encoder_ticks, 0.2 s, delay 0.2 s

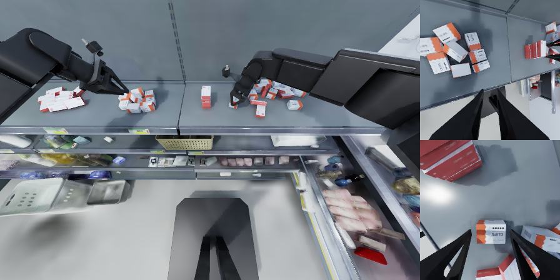R joints -74 26 85 -67 -74 23 65, 662 -98 34, 12 25 -96, 90 -44 -1, 70. L joints 49 -62 -42 98 94 21 -73, 578 331 139, 32 -42 -85, -14 -91 39, 24. Torso joints 17. Base. Camera 216 24 409, 51 0 -86, 0 -100 0
1211,2348,3019,1282,1202,2304,2792,70,2608,1339,1567,3164,3116,2287,1221,24,17,0,0,2048

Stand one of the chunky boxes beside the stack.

1222,2348,3023,1296,1212,2308,2777,71,2608,1339,1567,3164,3116,2287,1221,24,17,0,0,2048
